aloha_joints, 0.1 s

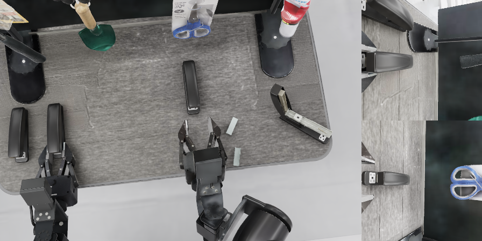R joints -7 -21 57 -85 -36 -4 -49, 441 -70 63, 91 -1 -42, -1 -100 0, 45. L joints 13 21 -20 -83 22 -4 16, 432 239 20, 91 0 -42, 0 -100 0, 29. Camera 291 -15 942, 19 -2 -98, -13 -99 0
[0.219, 0.359, -0.344, -1.451, 0.385, -0.073, 0.284, 0.27, -0.131, -0.363, 0.997, -1.485, -0.628, -0.078, -0.851, 0.42]

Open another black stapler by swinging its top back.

[0.245, 0.410, -0.344, -1.544, 0.405, -0.019, 0.270, 0.00, -0.145, -0.402, 1.005, -1.543, -0.665, -0.006, -0.805, 0.43]
